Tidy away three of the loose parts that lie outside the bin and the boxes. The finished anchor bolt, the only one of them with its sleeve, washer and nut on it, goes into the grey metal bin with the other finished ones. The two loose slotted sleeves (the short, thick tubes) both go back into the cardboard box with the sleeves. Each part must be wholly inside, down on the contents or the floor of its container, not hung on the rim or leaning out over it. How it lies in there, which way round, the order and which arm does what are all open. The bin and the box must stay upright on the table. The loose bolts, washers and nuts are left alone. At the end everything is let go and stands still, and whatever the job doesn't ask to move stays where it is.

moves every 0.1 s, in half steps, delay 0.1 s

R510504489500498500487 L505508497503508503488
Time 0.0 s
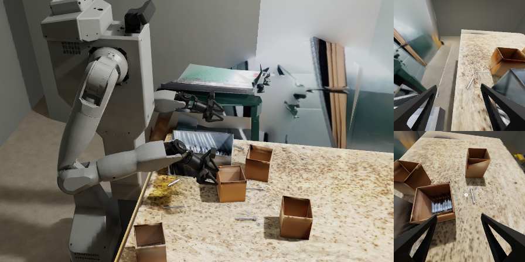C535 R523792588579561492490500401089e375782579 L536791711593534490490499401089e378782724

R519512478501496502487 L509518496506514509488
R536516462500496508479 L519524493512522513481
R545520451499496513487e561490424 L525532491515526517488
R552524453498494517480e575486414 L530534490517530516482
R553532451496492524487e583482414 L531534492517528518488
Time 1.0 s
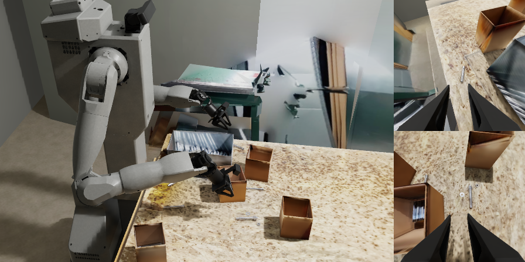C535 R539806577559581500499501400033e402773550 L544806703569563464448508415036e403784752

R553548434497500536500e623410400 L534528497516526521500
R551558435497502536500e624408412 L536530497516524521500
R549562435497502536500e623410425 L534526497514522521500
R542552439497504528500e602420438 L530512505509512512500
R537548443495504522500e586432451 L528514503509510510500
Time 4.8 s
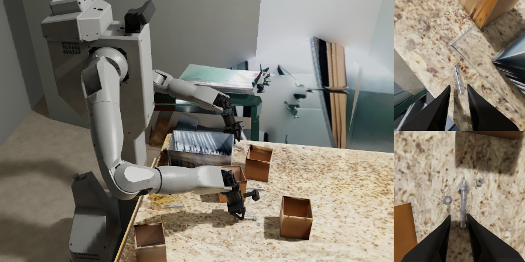C535 R549829567534594500500500400033e437743524 L554824696532587462423501436034e441776768

R504514499e512492499
R502518501e514490498
R507506502
R508504498
R502510501
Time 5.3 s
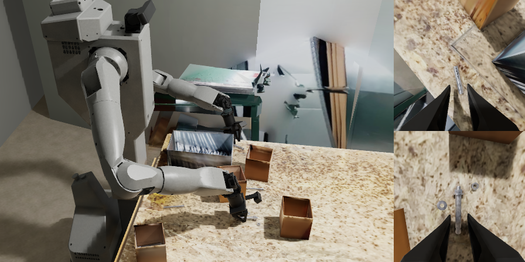C535 R550830565535594499499499400033e439741524 L554824696532587462423501436034e441776768

R501516504
R500500500
R500500500
hold
hold
R501500502500500500467
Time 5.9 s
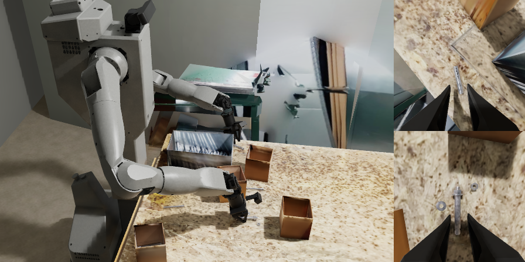C535 R551830565535594500500500400033e439741524 L554824696532587462423501436034e441776768

R501500502500500500467
R500500500500500500481
R500500500500500500489
R500500500500500500489
R501500502500500500489
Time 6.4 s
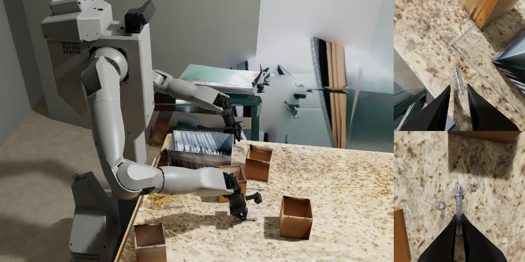C535 R551830565535594500499500400012e439741523 L554824696532587462423501436034e441776768

R494472508
R489446513502496499490
R482416536505490497490
R481398538505490495490
R481394546505488495490
R483400552505486497490e497452474
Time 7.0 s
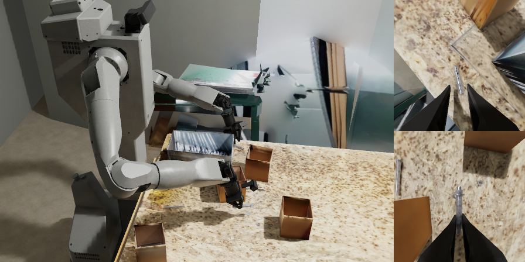C535 R546816573536593504505503400012e436736520 L554824696532587462423501436034e441776768

R482418550503488497490e503458479
R489426544503490495490
R491436546505490495490
R484448550505490497490
R481456555503490497490
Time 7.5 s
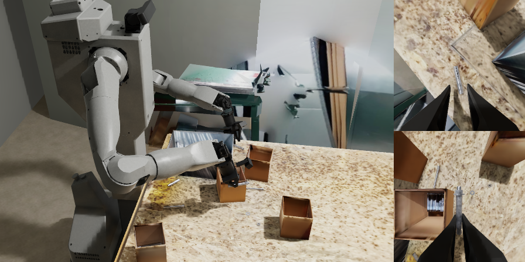C535 R541799586537592512514507401012e436729516 L554824696532587462423501436034e441776768

R482458558503490497490e515480496
R484462564505488497490e522480498
R488458565505488497490
R492460564505490495490
R487472568503490497490
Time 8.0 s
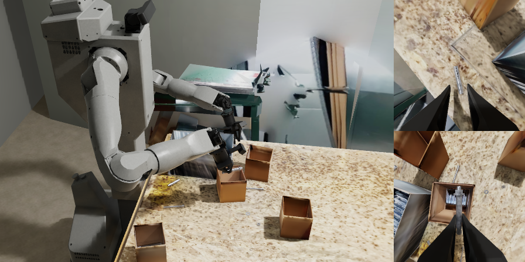C535 R536791599537591518523509403012e438727516 L554824696532587462423501436034e441776768

R479482578506488498490
R478484580506486498490e534498512
R480486575506486498490e538494511
R488476573505488497490
R495472576505488495490
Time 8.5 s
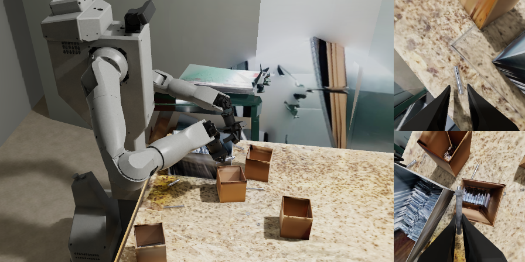C535 R530789616535591524532513406012e444728518 L554824696532587462423501436034e441776768

R483484579506488498490
R475496579506486500490e540504520
R472502575506486500490e542498520
R481500571504486499490
R487498570505488497490
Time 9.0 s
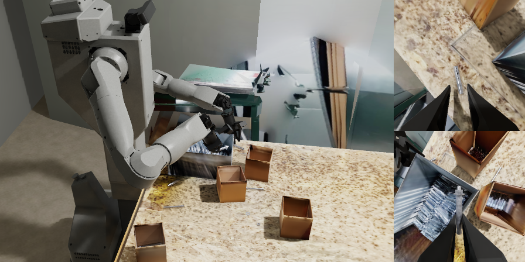C535 R524789633531590531542516411012e452730523 L554824696532587462423501436034e441776768

R479516570503488497490
R470528568502488499490e537514530
R467536564502488501490e537512530
R474532560500490500490
R489526554499492496490
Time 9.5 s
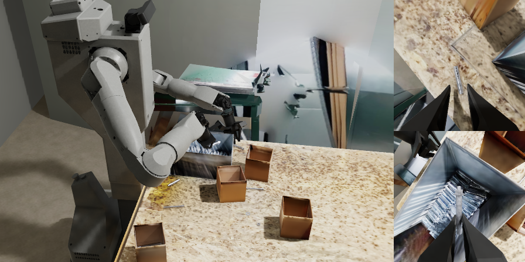C535 R516796648528589536551518416012e459735530 L554824696532587462423501436034e441776768

R478542551498492499490
R467554546498494501490
R464556538499494502490
R479534524
R486530516498498501490
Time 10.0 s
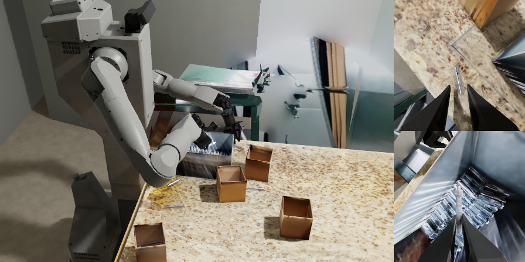C535 R510807659526590535555516418012e462742537 L554824696532587462423501436034e441776768

R489530513
R487532514498500499490
R482530511
R487522507
R497518505
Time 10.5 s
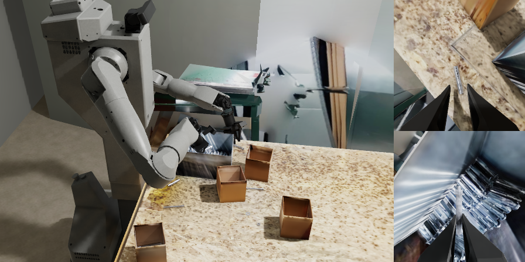C535 R508813660527590534556514418012e462746540 L554824696532587462423501436034e441776768

R501514504
R497514505e488520509
R495514505501500502490e486520508
R489518505
R493514504
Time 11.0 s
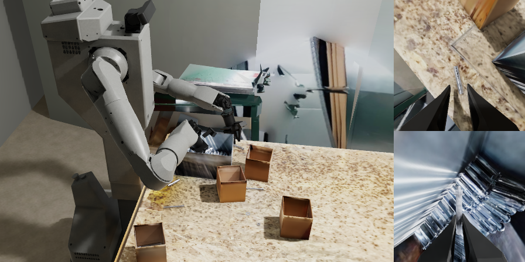C535 R508816661527590534555514417012e460748541 L554824696532587462423501436034e441776768

R497506505500498500514
R501502504499498498513
R501498504499498498512
R501498504
hold
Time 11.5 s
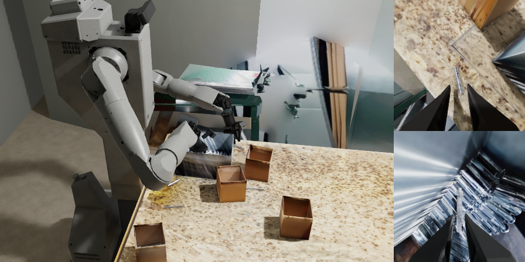C535 R507818661527590534555514418023e460749541 L554824696532587462423501436034e441776768

hold
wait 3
L502506499
L504512499
L504516499
L503516495
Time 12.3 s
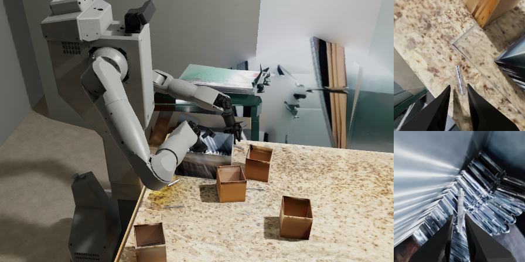C535 R507818661527590534555514418023e460749541 L555826697532587462423501436034e441776768

L502512491
L502510491
L502512491
L502514493
L502516491
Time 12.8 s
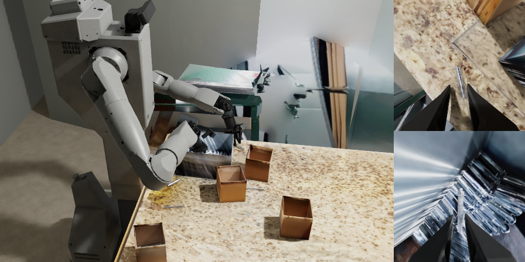C535 R507818661527590534556514418023e460749541 L556829697532587462423501436034e442776767

L501516489
L502510491
L500510494e505498503
L500500500
L500500500
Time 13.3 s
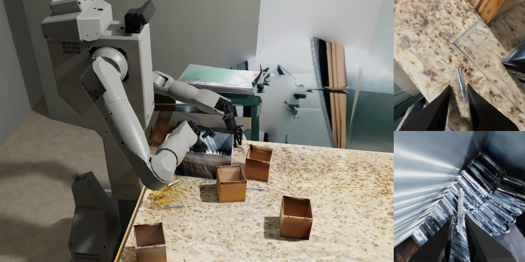C535 R507818661527590534556514418024e460749541 L556830696533587462423501436034e442776766

hold
hold
L499498498500500500466
L498496499500500500466
L498498501500500500480
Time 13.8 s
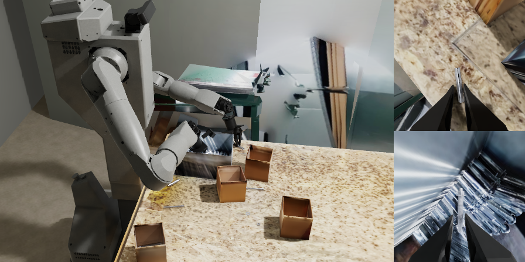C535 R507818661527590534556514418024e460749541 L556830696533587462423501436016e442776766

L500500500500500500489
L499500498500500500489
L499500498500500500489
R499470498 L497476497499508496490
R498442499502498499500 L498452492498514492490
R495410483509494496500 L499436480497526488490
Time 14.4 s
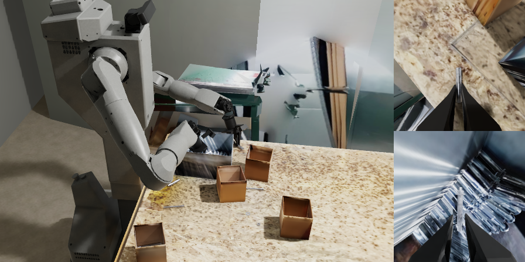C535 R506816661526591533556514418024e459748540 L555828695532586461421501438012e443776767

R498394461512494491500 L503434470496534486490
R495414435508498492500 L506428459501538487490
R493436434506498492500 L509426454503538487490
R490450437509498494500 L512426451505536488490
R487454433509498494500 L512430451506532490490
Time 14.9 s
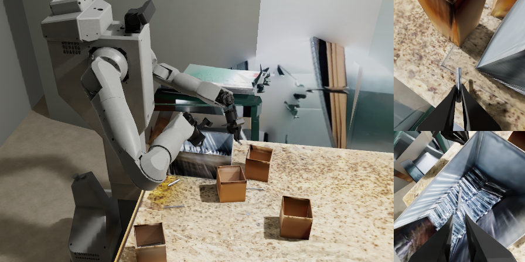C535 R504796653529585543561518423024e453737528 L554813685525584451407507464012e452768775

R486460429507500494500 L510436452508530490490
R489464426505502495500 L509440448506530490490
R482482424503500497500 L506446443506532492490
R480494423503500497500 L506448443506534490490
R474514426499500498505 L505450439506534490490
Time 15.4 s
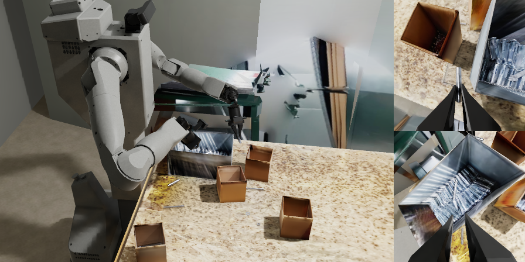C535 R499788638531582549564521426024e438725515 L553801672515586451401513492012e467761774

R466530434496500499505 L503454433506534490490
R460544450496500499505 L497460426506536490490
R455550462496500499500 L497464424506538490490
R451554471494500500500 L495468427508538490490
R450554476491500498500e458514498 L497470424508538490490
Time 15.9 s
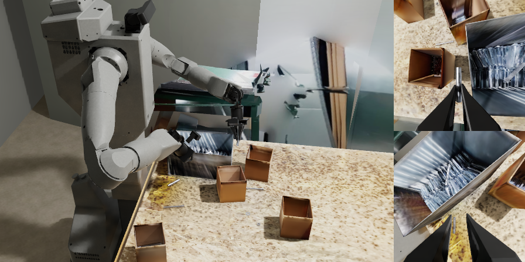C535 R491797626532582547566516426029e425718509 L551793656506588453405519525012e481756767

R449554480491502498500e457520501 L494472423508538490490
R442560482489502497500e457522503 L494476423508538492490
R430568485489502497505 L490482424510538491490
R425568489489502499505 L490486424510538489490
R438562491489504499500 L489492424510538489490
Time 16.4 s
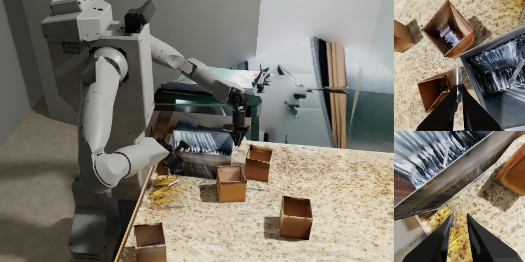C535 R477811622535585539566507425033e417723510 L548789638497592462422522559012e495751752

R453556494489504497500 L487496427512538491490
R469554502493502498500e477540514 L486504429514536490490
R479554507498500499500e478542518 L484508430514536490490
R486538504e481532513 L483516434514536490490
R482526503 L481522437514538490490
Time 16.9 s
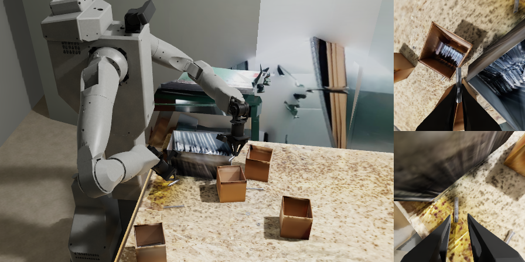C535 R472821620540586532565499424033e414728512 L544792624494596474444518581012e503748737

R488508503 L481528443514536490490
L481532443516536492490
R504496501 L484542448516536492490e521478430
R502498501 L487546452516534490490e520478433
L496524470508522492490
